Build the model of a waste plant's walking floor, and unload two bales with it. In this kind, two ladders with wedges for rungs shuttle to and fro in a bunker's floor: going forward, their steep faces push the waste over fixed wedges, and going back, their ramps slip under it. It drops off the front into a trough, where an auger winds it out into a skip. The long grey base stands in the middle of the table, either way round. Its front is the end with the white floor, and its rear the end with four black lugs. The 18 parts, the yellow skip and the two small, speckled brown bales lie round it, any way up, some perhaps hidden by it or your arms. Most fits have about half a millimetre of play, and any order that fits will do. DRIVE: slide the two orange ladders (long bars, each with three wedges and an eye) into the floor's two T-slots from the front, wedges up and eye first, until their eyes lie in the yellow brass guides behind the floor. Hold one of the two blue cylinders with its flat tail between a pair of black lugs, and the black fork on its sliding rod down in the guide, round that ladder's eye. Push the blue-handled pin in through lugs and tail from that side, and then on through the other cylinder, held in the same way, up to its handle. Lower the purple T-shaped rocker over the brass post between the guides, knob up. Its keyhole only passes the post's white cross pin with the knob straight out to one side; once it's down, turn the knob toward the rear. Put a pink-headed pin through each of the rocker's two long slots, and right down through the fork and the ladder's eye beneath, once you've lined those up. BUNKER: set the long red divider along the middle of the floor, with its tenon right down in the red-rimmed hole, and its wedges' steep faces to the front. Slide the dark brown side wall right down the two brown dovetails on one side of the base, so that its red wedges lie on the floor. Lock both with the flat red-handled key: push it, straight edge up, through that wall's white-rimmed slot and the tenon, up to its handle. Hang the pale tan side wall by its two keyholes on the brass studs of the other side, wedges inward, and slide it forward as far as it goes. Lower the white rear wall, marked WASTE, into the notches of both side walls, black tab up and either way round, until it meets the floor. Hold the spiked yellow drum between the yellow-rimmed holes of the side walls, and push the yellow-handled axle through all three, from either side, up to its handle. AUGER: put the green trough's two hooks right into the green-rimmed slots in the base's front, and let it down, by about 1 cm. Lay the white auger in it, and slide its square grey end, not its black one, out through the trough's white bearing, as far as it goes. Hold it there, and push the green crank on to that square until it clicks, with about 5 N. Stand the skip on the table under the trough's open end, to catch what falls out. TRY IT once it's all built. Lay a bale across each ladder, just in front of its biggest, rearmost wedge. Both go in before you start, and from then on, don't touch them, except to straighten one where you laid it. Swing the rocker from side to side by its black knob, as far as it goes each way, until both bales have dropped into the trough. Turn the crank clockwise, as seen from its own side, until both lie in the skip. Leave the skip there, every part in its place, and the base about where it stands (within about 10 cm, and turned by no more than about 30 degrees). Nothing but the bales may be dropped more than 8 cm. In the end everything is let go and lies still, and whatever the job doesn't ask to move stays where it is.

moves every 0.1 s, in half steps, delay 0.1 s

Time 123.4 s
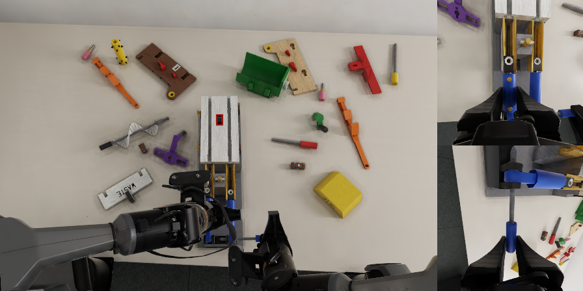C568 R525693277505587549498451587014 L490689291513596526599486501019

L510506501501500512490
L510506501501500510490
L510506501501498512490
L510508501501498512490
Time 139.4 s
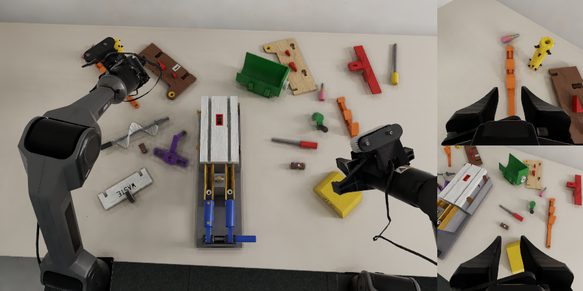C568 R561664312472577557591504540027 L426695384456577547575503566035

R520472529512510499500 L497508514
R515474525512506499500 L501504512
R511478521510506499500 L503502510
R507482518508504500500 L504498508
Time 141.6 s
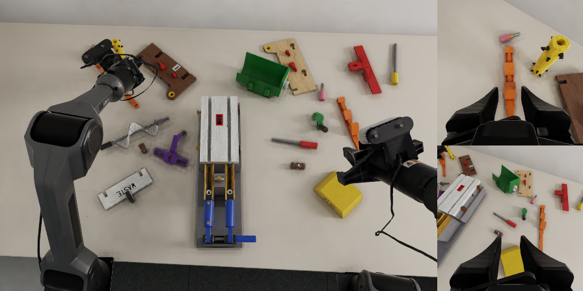C568 R564660316475574563593501536027 L422703389457576548575501566035

L493512510
L492512508
L492512508
L494510508
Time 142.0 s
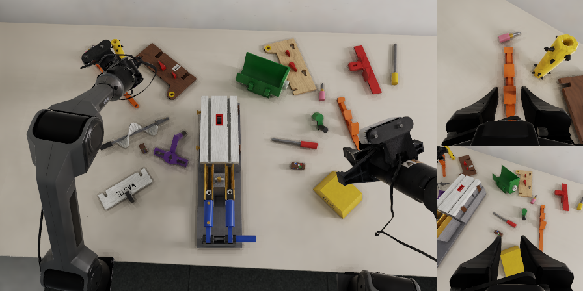C568 R564660316475574563593501536027 L421705390457576548575501566035

L498504504
hold
hold
hold
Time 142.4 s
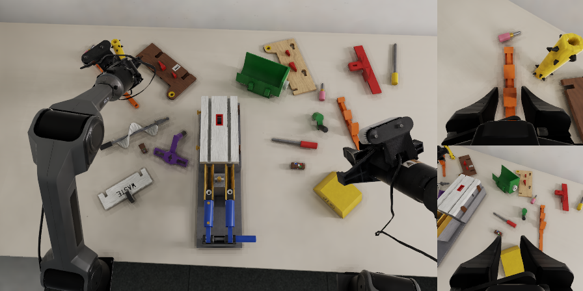C568 R564660316475574563593500537027 L420706391457577548575501566035

L502498502500498500473
L500498502500498500473
L500500500500500500485
L500502498498500498489
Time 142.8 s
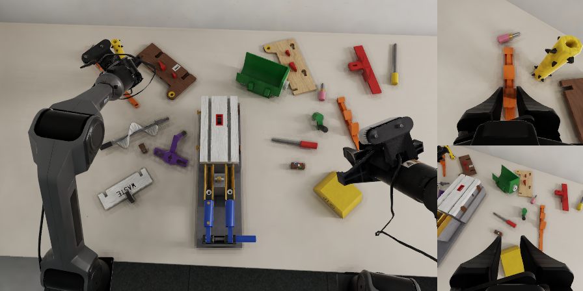C568 R564660316475574563593500537027 L420706392457576549575500566019

L500500498498500498489
L502500498498500500489
hold
hold
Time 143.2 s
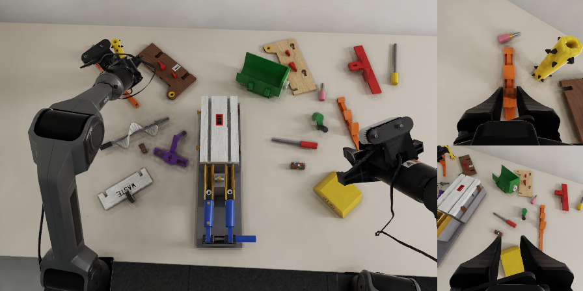C568 R564660316475574563593500537027 L420706392458577548575500566019

hold
hold
L500482500
L500464500
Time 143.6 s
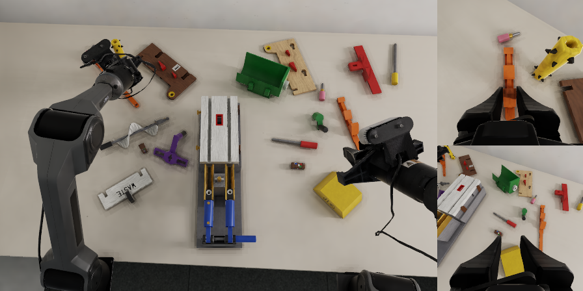C568 R564660316475574563593500537027 L420706392458577548575500566019

L500450500
L500438502504500500490
L504416508508500500490
L511402511510500499490
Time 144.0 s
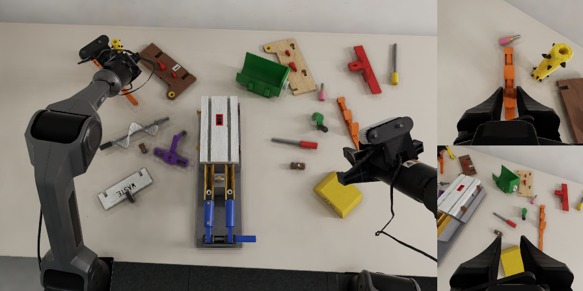C568 R564660316475574563593500537027 L420701391458578547575501566019

L525378515514502497490
L537360518516504493490
L553354517515508489490
L565352517513510485490
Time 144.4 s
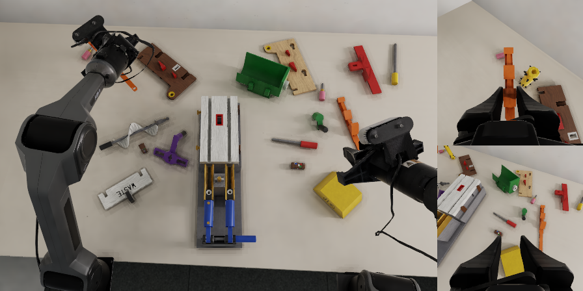C568 R564660316475574563593500537027 L424684394460576551576495565019

L581364512511518481490
L593374511507524478490
L597402511505530478490
L595426511501532480490
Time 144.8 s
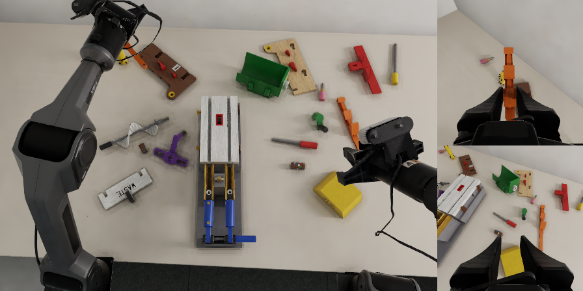C568 R564660316475574563593500537027 L437664397473577558580484558019

L585448510499532484490
L585472514499534488490
L589494517497536490490
L579502516498532494490
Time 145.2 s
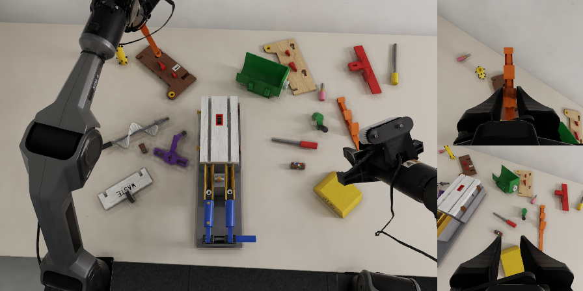C568 R564660316475574563593500537027 L450656399492579561587476543019

L579516518498532496490
L577526520500532500490
L579532524500532500490
L577544524502530504490
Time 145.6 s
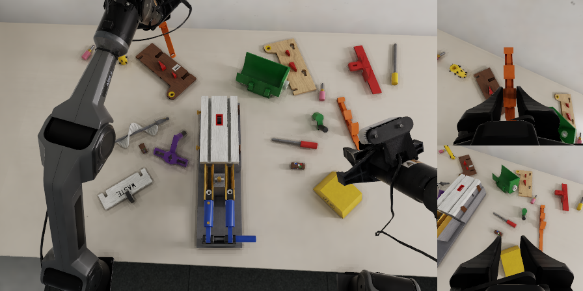C568 R564660316475574563593500537027 L463660402504581559593475528019

L571550522502526508490
L567556522505524510490
L549534521506516506490
L547534520509514510490
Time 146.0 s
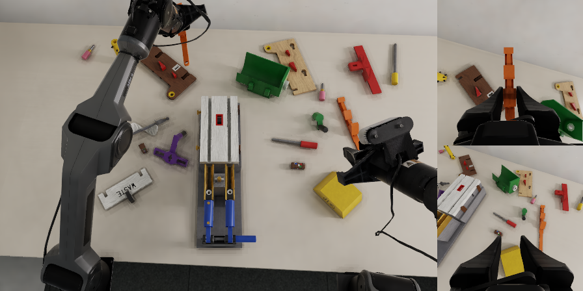C568 R564660316475574563593500537027 L474670404510583556597479515019

L547540520513512513490
L555548519515512517490
L543536516513510515490
L542536506513508517490
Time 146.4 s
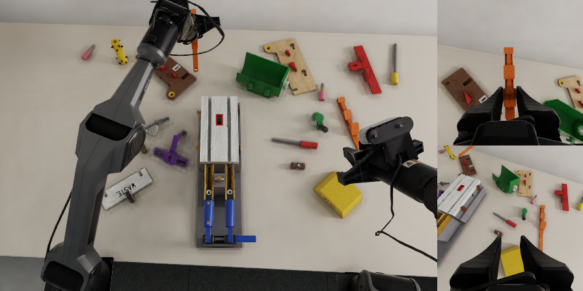C568 R564660316475574563593500537027 L481678406508582557599486506019

L542528500515506517490
L542522500517506517490
L542520498515506515490
L530514498513504509490
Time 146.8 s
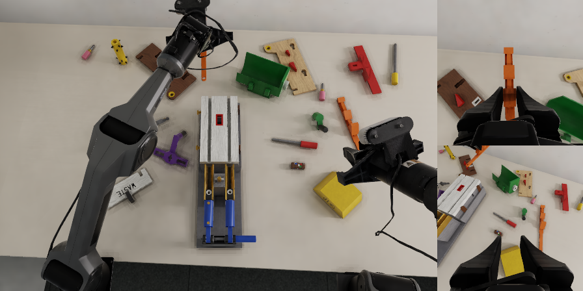C568 R564660316475574563593500537027 L487685405502579561600496501019

L518506493508500506490
L509500489508500502490
L507490488508500500490
L509478487508500500490
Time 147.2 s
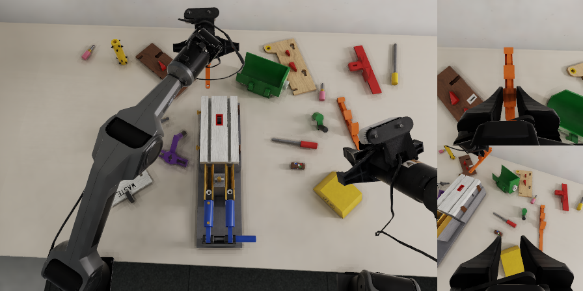C568 R564660316475574563593500537027 L489690402499579561600501500019

L511472489510500497490
L513472489510502497490
L511476489508502498490
L510478495508502498490
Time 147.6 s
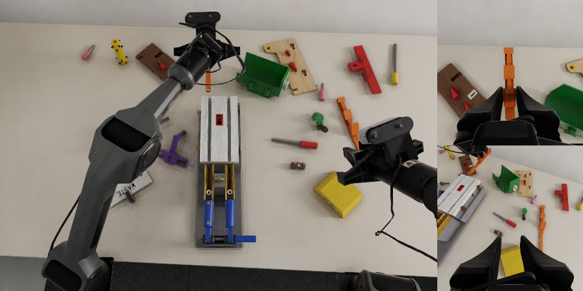C568 R564660316475574563593500537027 L490689400498578562600502500019

L508478500508500498490
L508478502508500498490
L506478504508500498490
L508478504508502498490
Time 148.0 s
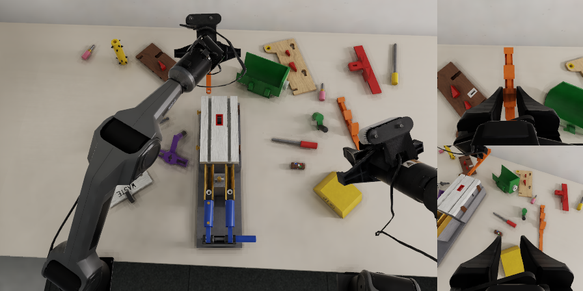C568 R564660316475574563593500537027 L490689399498578562600502500019

L508478504508502498490
L506480504506502498490
L504488502
L502496502
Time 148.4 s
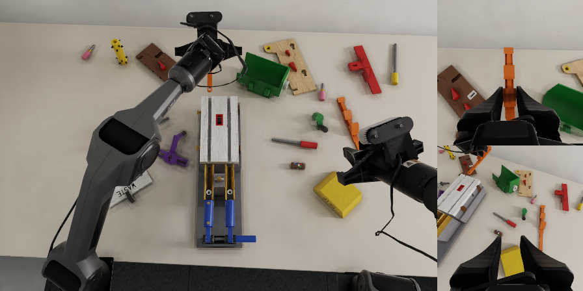C568 R564660316475574563593500537027 L491687399499576565600501500019

L500500500
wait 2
L500502494
L501502488
L501502488
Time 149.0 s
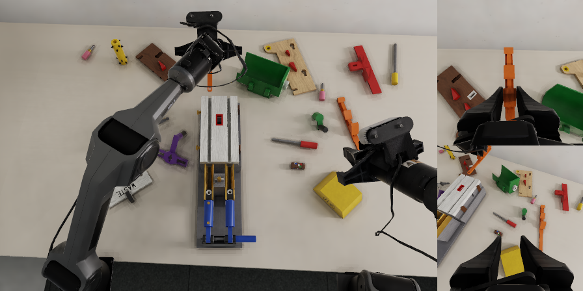C568 R564660316475574563593500537027 L491686399499576565600501499019

L503500488500502498490
L503500486
L501500490
L500500494
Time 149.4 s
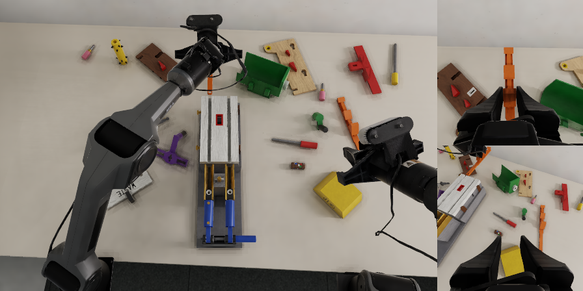C568 R564660316475574563593500537027 L491687397500576565600501499019

hold
hold
hold
hold
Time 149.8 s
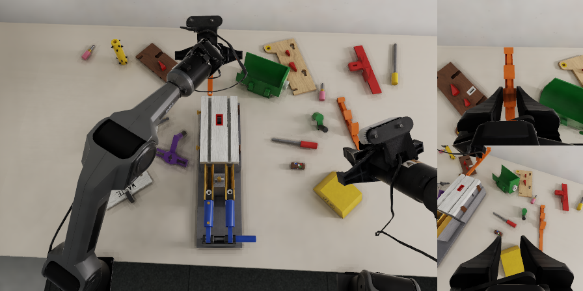C568 R564660316475574563593500537027 L491687396501576565600500499019

L500500492
L499502486
L501502488
L503500488
L503500486
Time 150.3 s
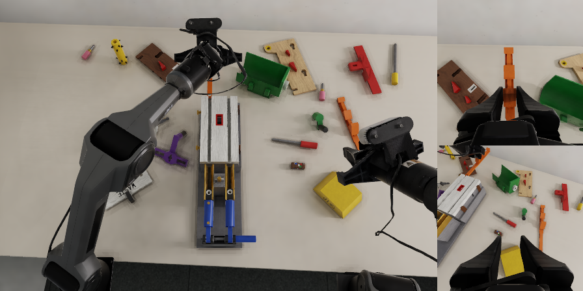C568 R564660316475574563593500537027 L491687394500576565600500499019

L501500486
L501500486
L501500484
L501500486
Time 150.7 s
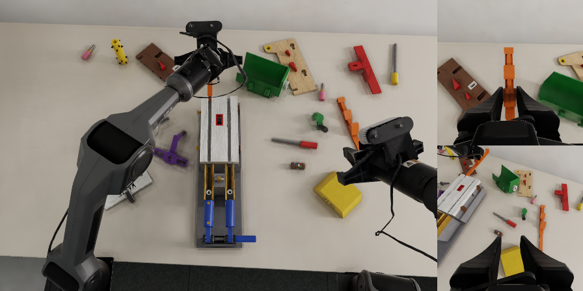C568 R564660316475574563593500537027 L491687392501576565600500499019

L502500492
hold
hold
hold
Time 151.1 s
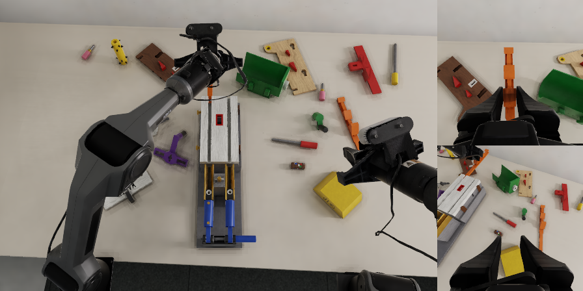C568 R564660316475574563593500537027 L491687391501576565600500499019

L501502480
L500502460
L501502446
L503502444
L501502450
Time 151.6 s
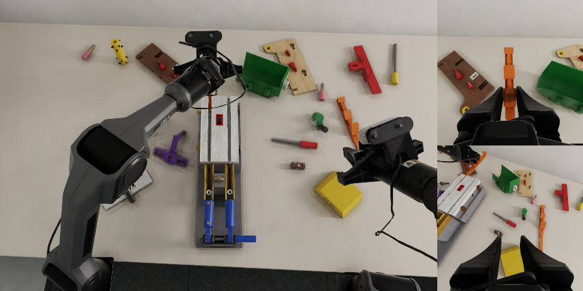C568 R564660316475574563593500537027 L491687384500576565600501499019

L502502456
L500502464
L500502462
L504502454
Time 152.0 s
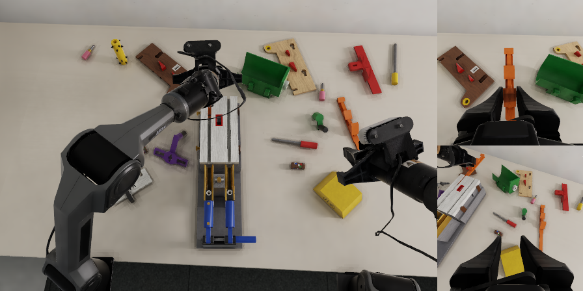C568 R564660316475574563593500537027 L491687380502575567600499499020

L505502450
L508502458
L508500464
L505500474
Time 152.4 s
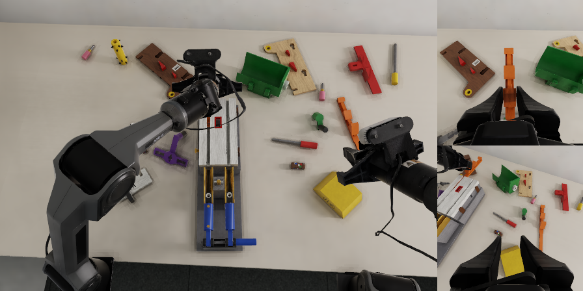C568 R564660316475574563593500537027 L491687374501575566600500498020

L503500476
L505500476
L507500476
L505500478
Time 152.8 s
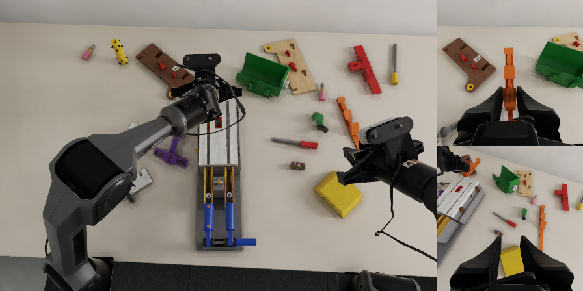C568 R564660316475574563593500537027 L490687371500575566600501499020

L505500484
L505500490
L506500494
L506500496
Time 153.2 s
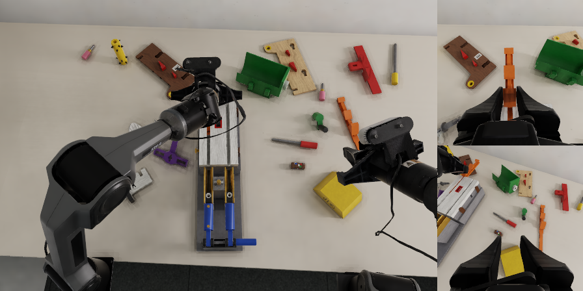C568 R564660316475574563593500537027 L490687369500575566600501499020

L506500496
L506500496
L504500498
L504500498
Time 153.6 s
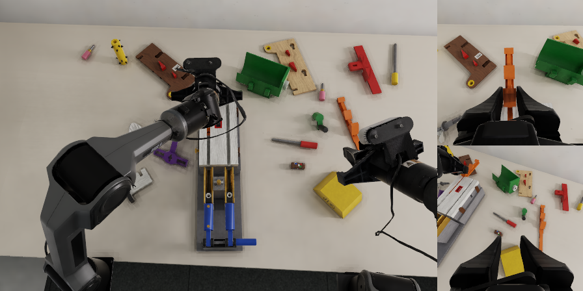C568 R564660316475574563593500537027 L490687368500576566600501499020

L504500500
L504500500
L504500500
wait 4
L499498490498498500508
L497498480
L498500468
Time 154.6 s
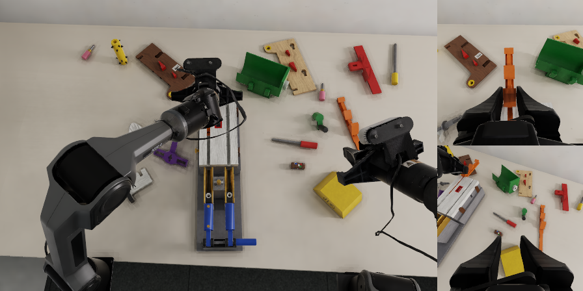C568 R564660316475574563593500537027 L490687368499576565600501499020

L498500460
L498500456
L497500452
L496500468
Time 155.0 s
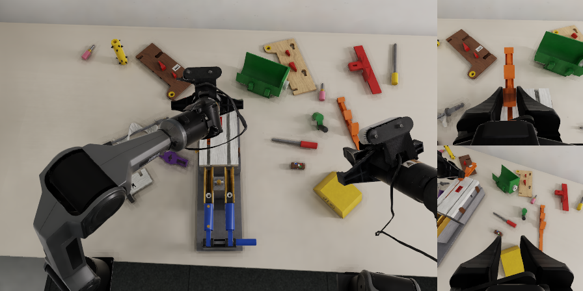C568 R564660316475574563593500537027 L490687361499576565600501500020

L496500470500498502500
L497500472
L497500472
L495498482
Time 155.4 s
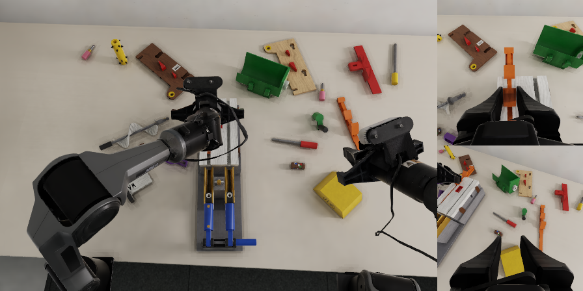C568 R564660316475574563593500537027 L491687356499576565600501500020

L495500484
L495500484
L495500484
L495500484
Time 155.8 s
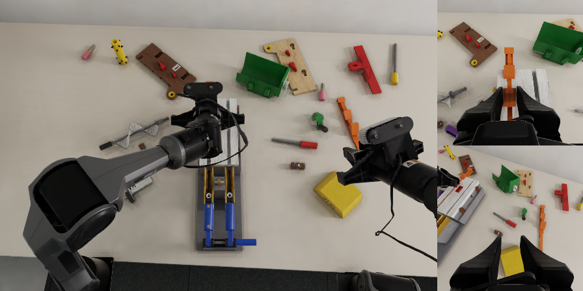C568 R564660316475574563593500537027 L491687352499576565600501500020

L495500484
L495500486
L496500492
L496500498
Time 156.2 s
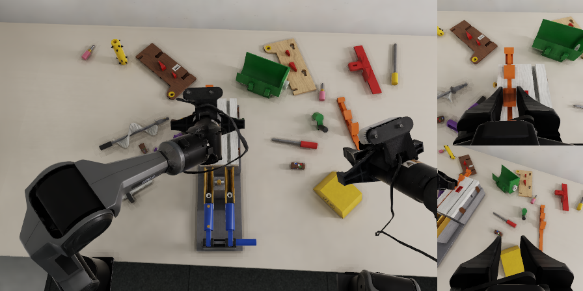C568 R564660316475574563593500537027 L491687350499576565600501500020

L496498500
L494498502
L494500502
L496500502
L496500502
L496498502
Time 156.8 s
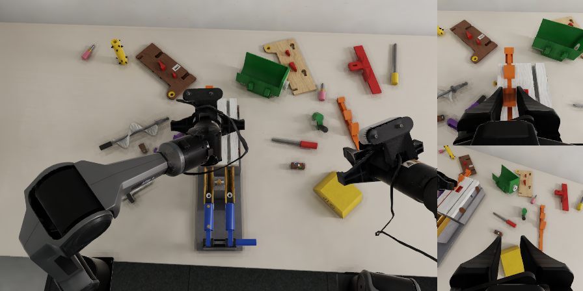C568 R564660316475574563593500537027 L491687349499576565600501500020

L496500502
L496500502
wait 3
L497500484
L498500464
L497502452
L499500446
L501502446
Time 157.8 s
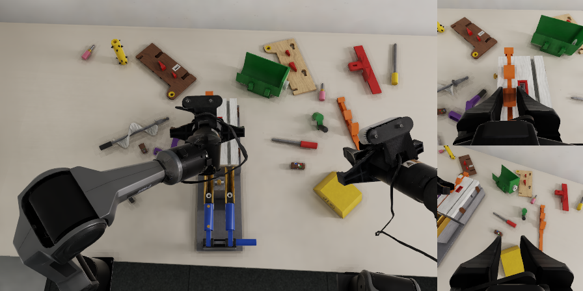C568 R564660316475574563593500537027 L491686344500576565600501500020

L499502448
L500502454
L500502460
L500502468
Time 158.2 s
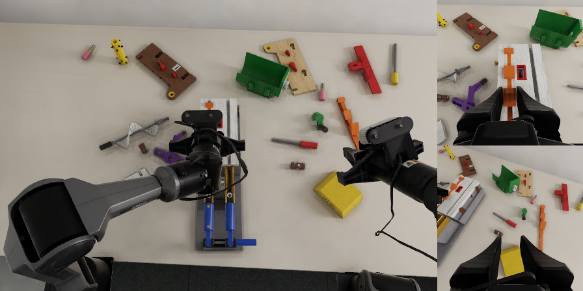C568 R564660316475574563593500537027 L491686336500576565600501500020

L501504474
L501502478
L499504478498498500500
L499504484
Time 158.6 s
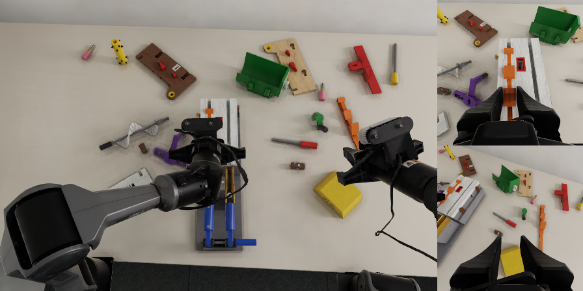C568 R564660316475574563593500537027 L491686332499576565600501500020

L499502486
L499504484
L499504480
L501504478
